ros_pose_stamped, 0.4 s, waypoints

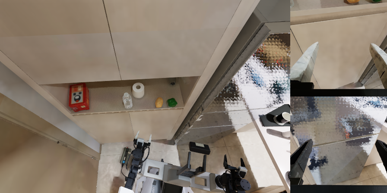R 133 -334 228, 100 -3 -6, -3 -100 1, 101. L 162 308 279, 99 -7 -14, -7 -100 3, 87. Camera -123 249 1311, 50 10 -86, 19 -98 0
right_pose: {position: {x: 0.1334, y: -0.3336, z: 0.2279}, orientation: {x: 0.727, y: -0.009, z: 0.687, w: 0.012}}
right_gripper: {position: 0.1010}
left_pose: {position: {x: 0.1617, y: 0.3082, z: 0.2786}, orientation: {x: 0.756, y: -0.019, z: 0.653, w: 0.033}}
left_gripper: {position: 0.0866}

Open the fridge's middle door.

left_pose: {position: {x: 0.1998, y: 0.3041, z: 0.3099}, orientation: {x: 0.772, y: -0.028, z: 0.633, w: 0.043}}
left_gripper: {position: 0.0839}
